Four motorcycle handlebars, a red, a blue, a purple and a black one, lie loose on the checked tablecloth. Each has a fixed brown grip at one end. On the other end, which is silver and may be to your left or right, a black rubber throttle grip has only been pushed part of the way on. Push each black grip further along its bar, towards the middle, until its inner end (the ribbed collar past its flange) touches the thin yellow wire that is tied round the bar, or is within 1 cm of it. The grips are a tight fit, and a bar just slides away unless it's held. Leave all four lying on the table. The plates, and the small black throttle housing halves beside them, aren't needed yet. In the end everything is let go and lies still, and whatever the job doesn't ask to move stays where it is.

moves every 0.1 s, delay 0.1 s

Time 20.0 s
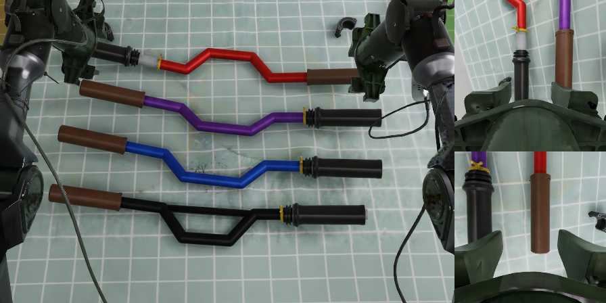C565 R557688382487596524507476597059 L446690393512592538481539410059

R501505508 L501504512503500501500
R501504507 L501503510
R501504507 L501503510
R501504507 L501503510503500500500
R501503506 L501502509
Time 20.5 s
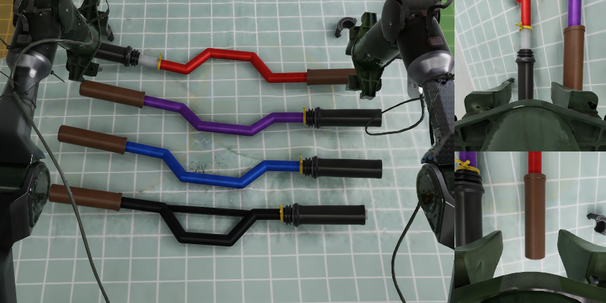C565 R557691385487596525507476597059 L446692397511591539481541411059

R502502503 L500500506
R502500501 L500498505
R502499501 L500497504
R502499501 L500497504
R502499500 L500497503
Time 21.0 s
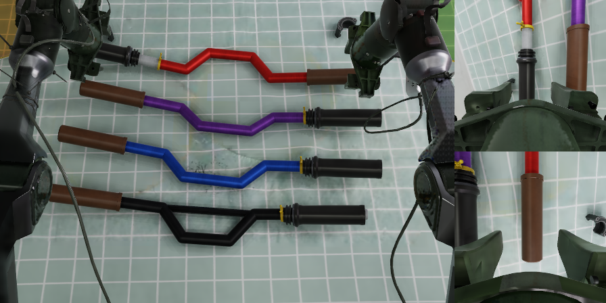C565 R557692386487596525507476597059 L446693398511591540481541411059

L500498503
L500498502
hold
hold
hold
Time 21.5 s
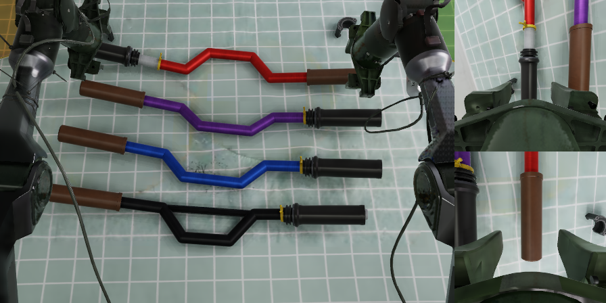C565 R557692386487596525507476597059 L446693399511591541481542411059

hold
R499514504501500500500 L502513507
R497528509 L504526514
R497528511 L504527513
R496532512 L504530512
R495533512 L503529513
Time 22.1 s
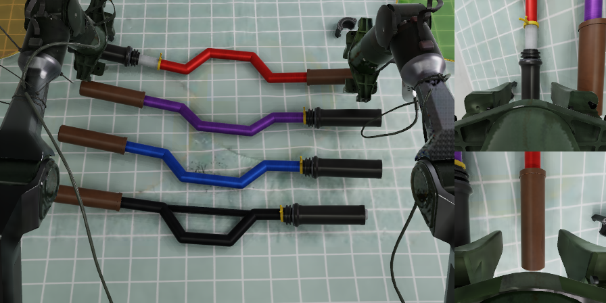C565 R557698387488596525507476597059 L447700402511591541481542412059

R495524510501500500495 L502519510501500500494
R495515506501499500495 L501511505500500500494
R495504504502499500482 L500503501500500500483
R495499504502499500485 L500499499500500500486
R495499503501499500470 L500499498500500500470
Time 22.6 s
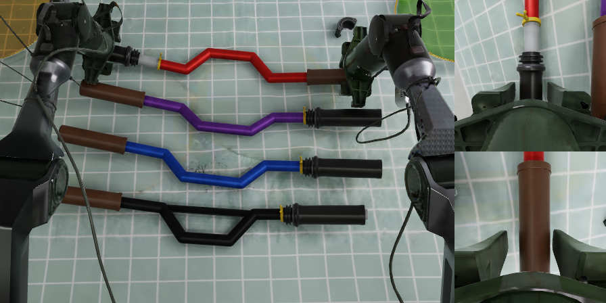C565 R557705389488596525508476597044 L448706405511590542480543412044

R495498502501499500477 L500499498500500500477
R489498500501498500488 L514498495499502499486
R482499499501497501488 L530498493499504499486
R480499499501497501488 L534499492499505498486
R476499498501496502490 L547500489499506498490
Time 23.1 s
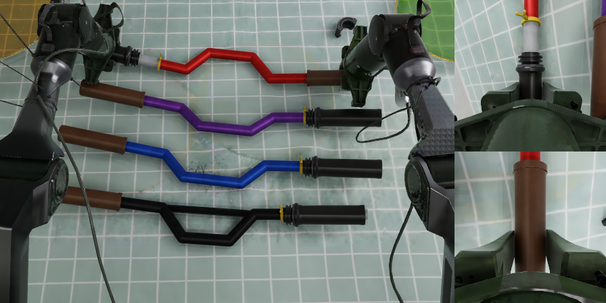C565 R557705390488596525507476597031 L448706405511590542480543412032

R472499497501496502490 L560501487498507496490
R470499497500495502490 L564502486498507496490
R469499498501495503490 L570503484498508495490
R466499498501494503490 L574504483498508495490
R465499498501494504490 L566502485499508495490
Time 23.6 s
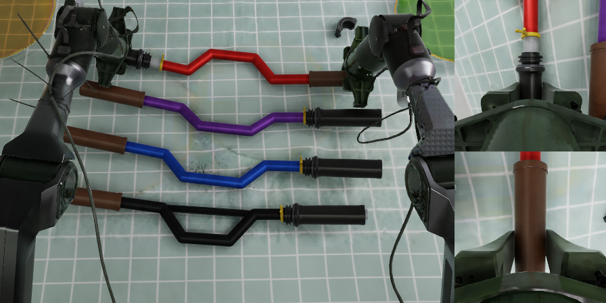C565 R559705389490596525507476597031 L455707404510590542480543412032

R464499498501494504490 L555500487499508495490
R463499499501494504490 L546499488499508496490
R463499498501494505490 L547499488499508495490
R462499498501494505490 L548499488499508495490
R462499498501494505490 L548499487499508495490
R471499500501496504490 L534498491499506496490
R479499501501497503490 L519498495499503497490
R487499502502498502490 L506498498499501498490
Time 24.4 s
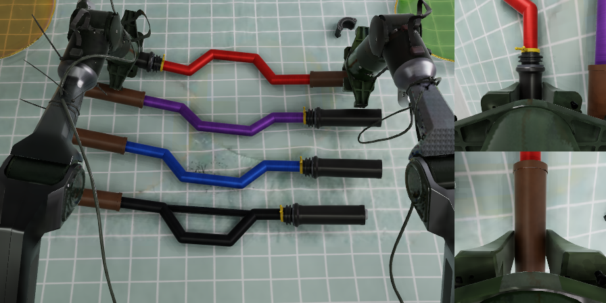C565 R559705389491597524507476597031 L459708403510590541479543412032

R488499503502498502490 L504498499
R495499504502499502530 L491498501500498499528
R503499505502501501530 L477497504500496500528
R508499505501502501521 L473498504500495500520
R514483499501501500500 L475482495500498500500
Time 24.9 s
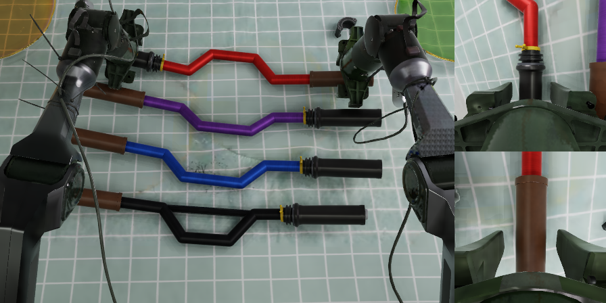C565 R556705389489596525506476597056 L459708404510590541480543412056

R517467493501500501500 L482468485499501499500
R517451484 L490452475499503499500
R516442478 L495442469500503498500
R515447470 L495447461
R514455465 L495457456
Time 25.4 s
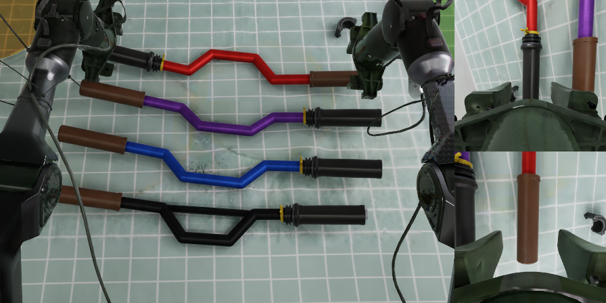C565 R558689385487596527505474596059 L451693398510590543480544412059

R513474474 L496475468
R512488487 L497489484
R511498496 L498497495
R511501499 L498500497
R511501499 L498500497
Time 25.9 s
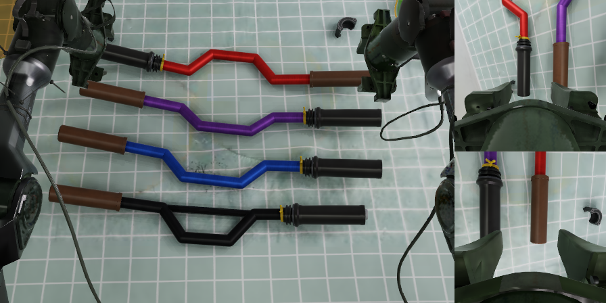C565 R559680377487596526505474596059 L451684389510590542480543412059

R511500499 L498499497
R508500500 L499499498
R505499500 L500498499
hold
hold
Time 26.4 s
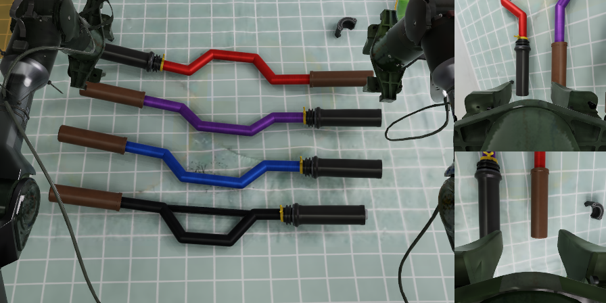C565 R561680377488596526506474596059 L450684389511590541480543412059

hold
hold
hold
hold
hold
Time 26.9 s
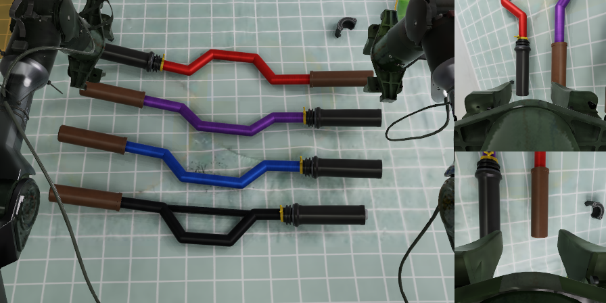C565 R561680377488596526506475597059 L450684389511590541480543412059

hold
hold
hold
hold
hold
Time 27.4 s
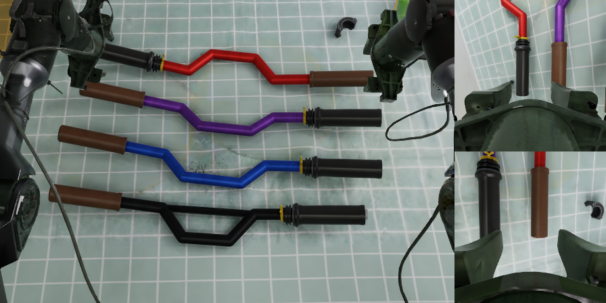C565 R561680377488596526506475596059 L450684389511590541480543412059

hold
hold
hold
hold
hold
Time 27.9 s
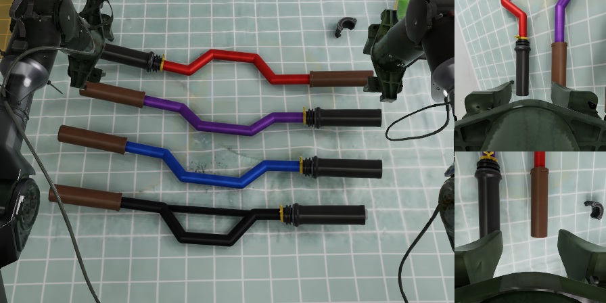C565 R561680377488596526506474596059 L450684389511590541480543412059

done
